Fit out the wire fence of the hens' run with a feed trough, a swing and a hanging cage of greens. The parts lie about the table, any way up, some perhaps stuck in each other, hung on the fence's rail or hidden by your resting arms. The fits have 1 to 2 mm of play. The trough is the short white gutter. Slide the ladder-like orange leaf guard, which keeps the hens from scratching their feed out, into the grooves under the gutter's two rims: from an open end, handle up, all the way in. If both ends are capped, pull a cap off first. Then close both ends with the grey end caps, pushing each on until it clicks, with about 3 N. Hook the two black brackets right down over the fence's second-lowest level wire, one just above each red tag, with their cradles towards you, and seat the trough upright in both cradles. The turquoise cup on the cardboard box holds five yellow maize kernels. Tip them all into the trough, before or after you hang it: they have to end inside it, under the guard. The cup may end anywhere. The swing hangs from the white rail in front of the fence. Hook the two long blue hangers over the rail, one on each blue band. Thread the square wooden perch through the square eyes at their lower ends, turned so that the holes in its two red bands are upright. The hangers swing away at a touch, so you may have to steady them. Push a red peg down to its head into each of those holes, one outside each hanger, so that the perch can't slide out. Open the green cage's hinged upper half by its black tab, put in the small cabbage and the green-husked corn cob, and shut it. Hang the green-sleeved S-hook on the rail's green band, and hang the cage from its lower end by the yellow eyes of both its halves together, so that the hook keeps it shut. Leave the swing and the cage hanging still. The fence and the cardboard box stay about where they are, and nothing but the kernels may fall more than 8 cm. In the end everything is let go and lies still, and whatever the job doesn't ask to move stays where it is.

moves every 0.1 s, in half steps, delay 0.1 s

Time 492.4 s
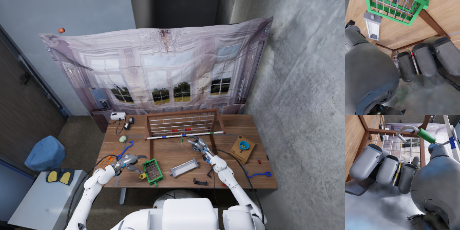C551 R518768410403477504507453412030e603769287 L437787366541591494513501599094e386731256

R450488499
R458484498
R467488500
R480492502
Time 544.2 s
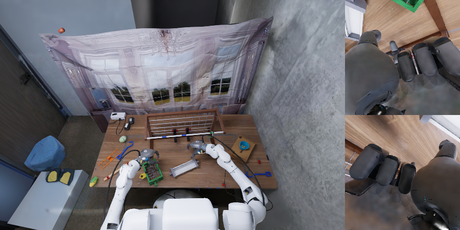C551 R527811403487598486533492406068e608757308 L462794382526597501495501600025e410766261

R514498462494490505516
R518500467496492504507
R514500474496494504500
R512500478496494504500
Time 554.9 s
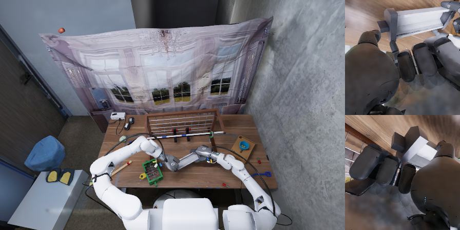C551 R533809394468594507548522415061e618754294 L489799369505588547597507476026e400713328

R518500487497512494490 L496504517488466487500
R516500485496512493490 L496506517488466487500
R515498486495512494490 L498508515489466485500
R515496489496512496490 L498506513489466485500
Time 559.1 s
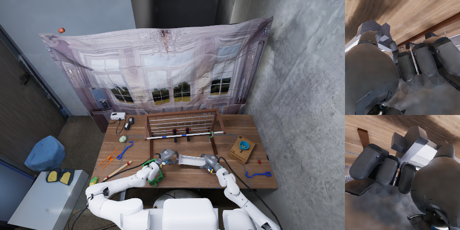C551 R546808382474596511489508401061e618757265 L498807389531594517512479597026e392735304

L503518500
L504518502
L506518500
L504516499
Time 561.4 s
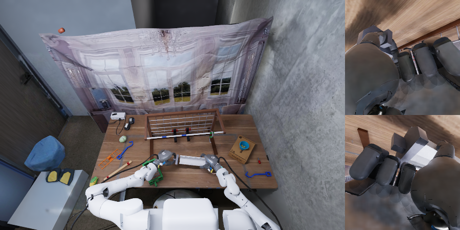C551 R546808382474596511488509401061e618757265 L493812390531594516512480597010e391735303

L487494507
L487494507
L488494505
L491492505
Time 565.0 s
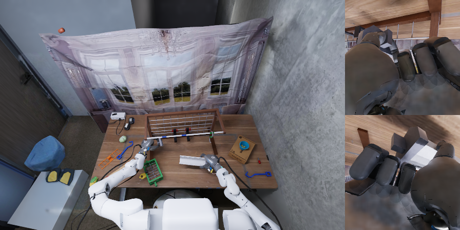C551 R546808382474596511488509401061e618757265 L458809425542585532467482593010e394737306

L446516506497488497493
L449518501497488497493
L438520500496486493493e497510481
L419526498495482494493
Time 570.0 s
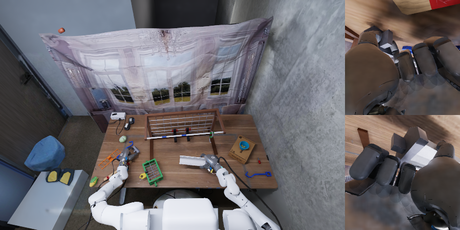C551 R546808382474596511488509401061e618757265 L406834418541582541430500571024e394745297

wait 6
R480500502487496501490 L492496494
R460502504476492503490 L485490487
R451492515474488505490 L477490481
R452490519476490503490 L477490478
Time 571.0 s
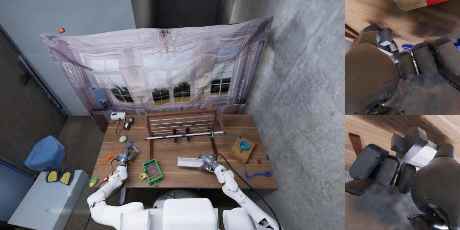C551 R541809381473596498493495400061e617758271 L405832417541582541430499571024e393744296

R474490519489494502490 L485494487
R474490516490494504490 L488494490
R473500509483494502490 L489492488
R470496511483494502490 L486492485
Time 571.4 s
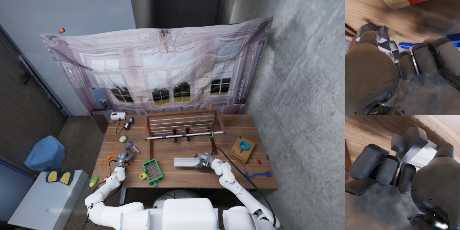C551 R535809382472595484499483402061e615760282 L402831415541582541430499571024e392742294

R481494512491498502490 L491496490
R485494511494498503490 L493498493
R486498505491496502490 L493496493
R484498506491496502490 L492496494
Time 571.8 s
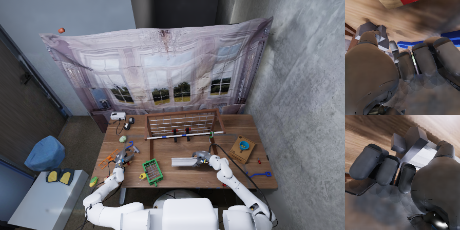C551 R531809383471593475502475403061e612761289 L401830413541582541430499571024e391741293

R483498508493498501490 L492496494
R483498505490498501490 L492496494
R484498506490496501490 L490496493
R491496508 L495498494
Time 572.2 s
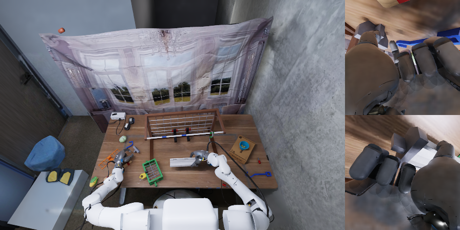C551 R528809383471590468504468405061e610762294 L400829412541582541430499571024e390740292

R494496505 L497500497
hold
hold
hold
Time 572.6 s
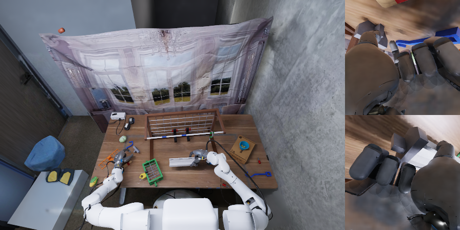C551 R527809384471590467505467406061e609762296 L399829412541582541430499571024e390739292

hold
L497500500e499500499
L496498501499502501500e499500496
L491496505497504503500e499500493
L483492508497502506500e499502490
L473490509495502507500e499502487
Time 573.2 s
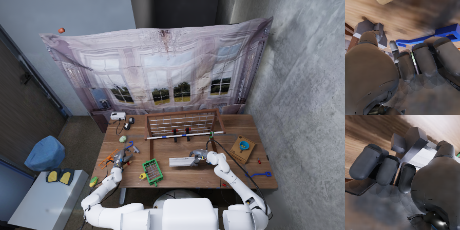C551 R527808384471590467505467406061e609762296 L398829412540583539431499572024e390740291

L466488507493502507500e499502484
L452486507493500510500e498502483
L439482502491498511500e497502479
L429480497491496511500e497500476
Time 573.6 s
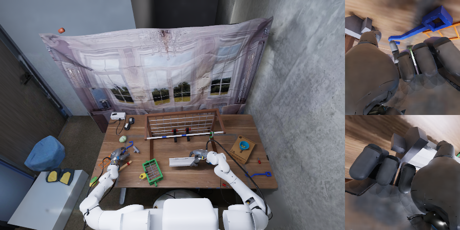C551 R527808384471590467505467406061e609762296 L391827413535587533433499574024e389740288

L415476491490494512500e495498474
L409476484488492511500e495496474
L403472478490490509500e495496474
L403474472488488511500e495496474
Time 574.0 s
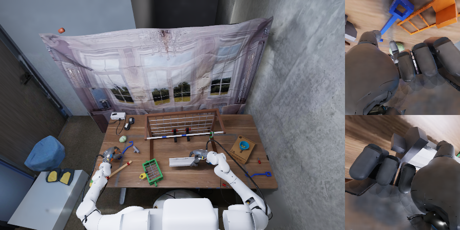C551 R527808384471590467505467406061e609762296 L375822411527593527431500572024e388739283

L406476469490488509500e495494474
L418474470491488508500e497494479
L428478472493490507500e497494481
L447484478496492504500e498496486
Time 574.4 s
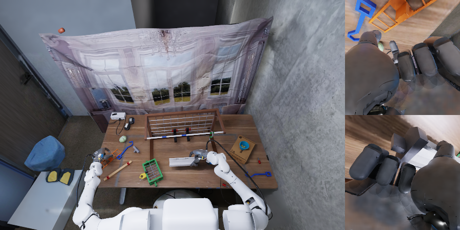C551 R527808384471590467505467406061e609762296 L358818405519596521425500567024e388738279

L468490486497494503500e499498490
L486498491e500500494
hold
L503504497
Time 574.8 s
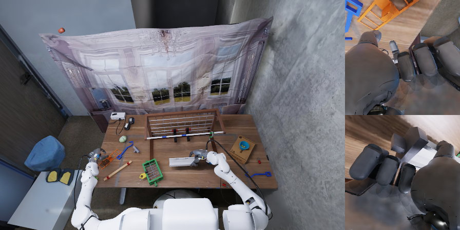C551 R527808384471590467505467406061e609762296 L352816402516597520423500564024e387738277

L504502499
hold
hold
hold
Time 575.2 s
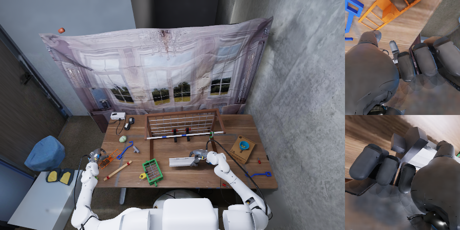C551 R527808384471590467505467406061e609762296 L352816402516597520423500564024e388738278

hold
L500530500
L497560500
L500564500
L503552506
L502544511
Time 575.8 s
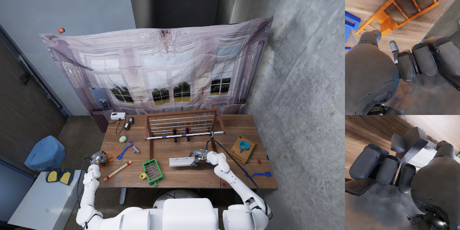C551 R527808384471590467505467406061e609762296 L352826401516597519424500564024e390743281

L504536510
L505526509
L502512509
L501506507
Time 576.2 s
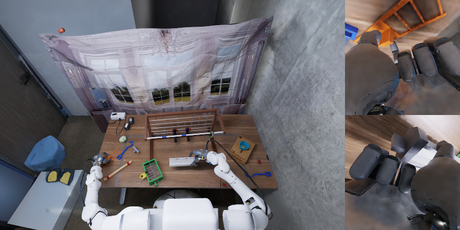C551 R527808384471590467505467406061e609762296 L353833402516597519423500564024e393747285

L500500506500500500474
L500498503500500500474
L500500503499500499493
L499500501500500500493
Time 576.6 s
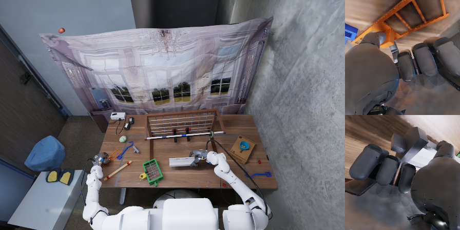C551 R527808384471590467505467406061e609762296 L353834403517597519423501564010e394748286

L499500501500500500493
L501472501
L501444501
L496426501
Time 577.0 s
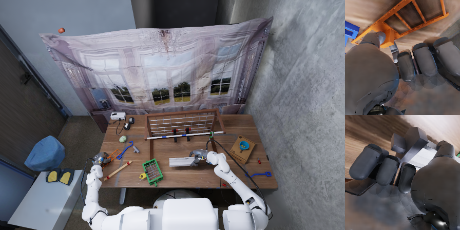C551 R527808384471590467505467406061e609762296 L353831403518597519423502564010e393746285

L496426498
L497456497
L499484499
hold
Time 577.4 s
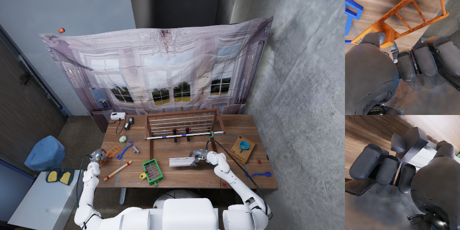C551 R527808384471590467505467406061e609762296 L353820404517597519423501564010e389740280

hold
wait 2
L527492505499506499493
L555484512499512496493
L571478519499516496493
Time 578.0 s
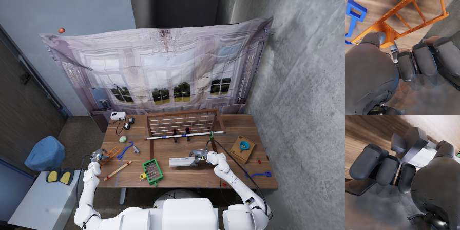C551 R527808384471590467505467406061e609762296 L356819404518597518425502566010e388740279

L545486513499510499493
L545486510499510499493
L558486509497512497493
L574482513499516496493
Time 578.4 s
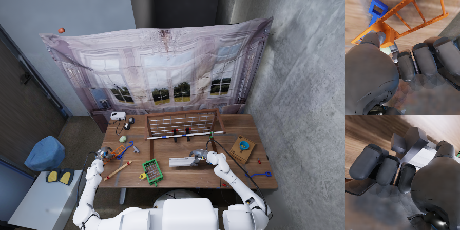C551 R527808384471590467505467406061e609762296 L367817406522597515431505572010e388738279

L546488509499510499493
L546488506499510499493
L559488505497512497493e503508497
L575484507497516497493e504510496
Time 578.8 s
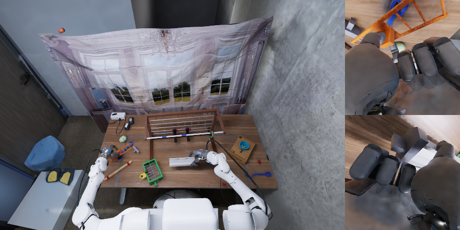C551 R527808384471590467505467406061e609762296 L378814408524596511437507577010e387738279

L549488506500510497493
L549488503500510497493
L561488501497512497493
L574486500497516497493
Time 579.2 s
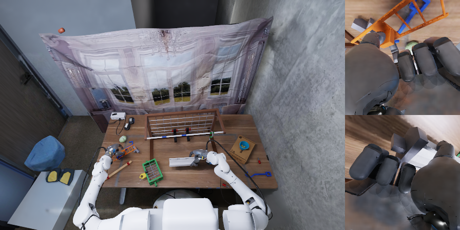C551 R527808384471590467505467406061e609762296 L390812408527596507444509582010e388739279

L548488502499512499493
L550488501500512500493
L561488498499514499493e504508499
L577488495497516497493e506512500
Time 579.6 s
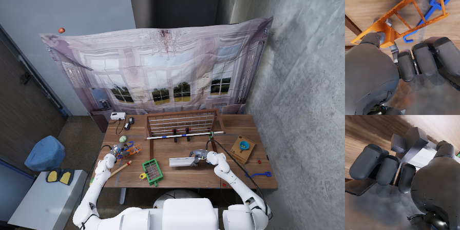C551 R527808384471590467505467406061e609762296 L401811407528596503452512587010e388738279

L551488499500510497493
L548486499501510499493
L560488494499514499493
L575488490499518499493
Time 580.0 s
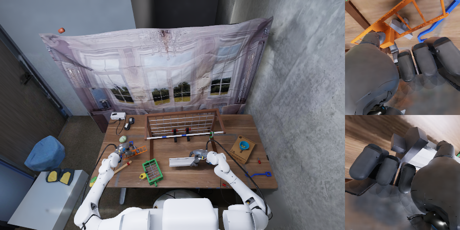C551 R527808384471590467505467406061e609762296 L413809406530595499460514590010e388739279

L548490493500512500493
L549492491500512500493
L559492487499514499493
L573492482499518499493
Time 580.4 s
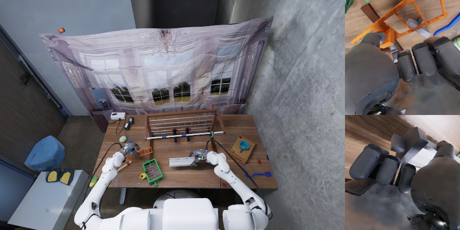C551 R527808384471590467505467406061e609762296 L424808404530595495468515594010e388739280

L549492491500512500493
L550494486499512499493
L559496481499514499493
L569496477499516499493
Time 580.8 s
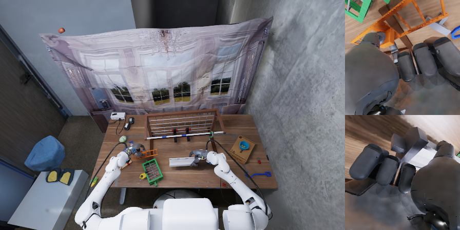C551 R527808384471590467505467406061e609762296 L435807400530595491477516596010e388740281

L549496485500512500493
L540496487500510500493
L534498487500510500493e506512500
L536498486500510500493e506512500
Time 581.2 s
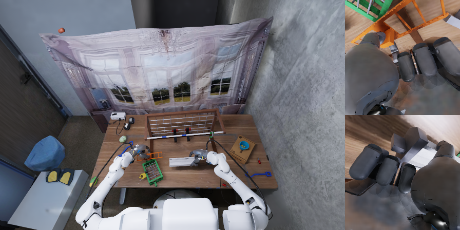C551 R527808384471590467505467406061e609762296 L445807397529595488485517597010e389741281

L530498491501506499493
L524498491500506500493
L519500494
L516498496500504500493
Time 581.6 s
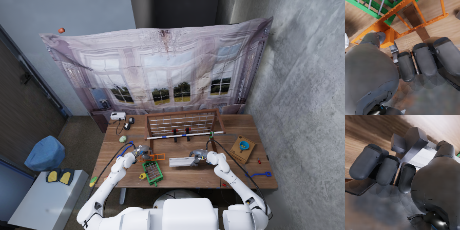C551 R527808384471590467505467406061e609762296 L450807394529595486490517598010e390742281

L514498495
L516498494500504500493
L516500494
L511500498500504500493
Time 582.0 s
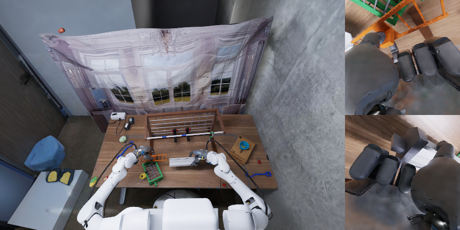C551 R527808384471590467505467406061e609762296 L453807393528595485492518598010e390742281

L506498500
hold
hold
hold
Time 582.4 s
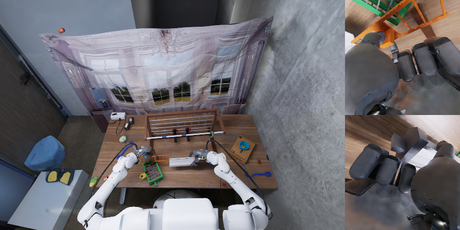C551 R527808384471590467505467406061e609762296 L454807393528595485494518598010e390742281

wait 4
L499496482501498499493
L499494463
L496498457
L496500463
L497498470
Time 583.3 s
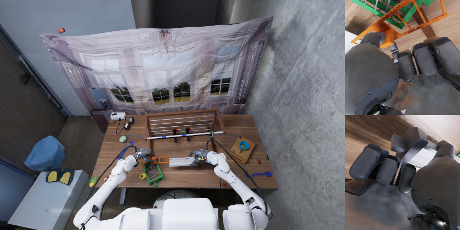C551 R527808384471590467505467406061e609762296 L454806387529595486493517598010e388739277

L497498476e501502472
L498500486e505512479
L507498490
L514498492
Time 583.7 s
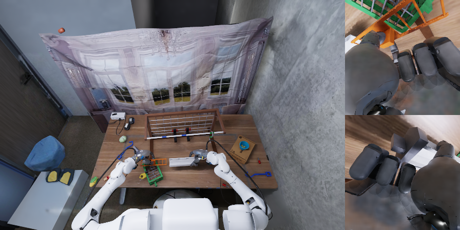C551 R527808384471590467505467406061e609762296 L453805384529595486493517598010e388739273

L514498492
L514500492
L512500492
L506500495
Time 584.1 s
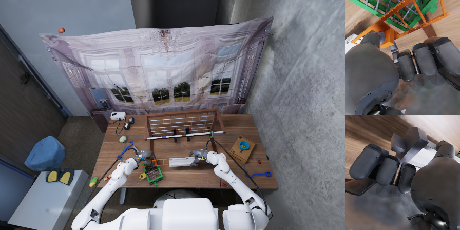C551 R527808384471590467505467406061e609762296 L455805383529595486493517598010e388739272

Le505508493
Le503508494
hold
hold
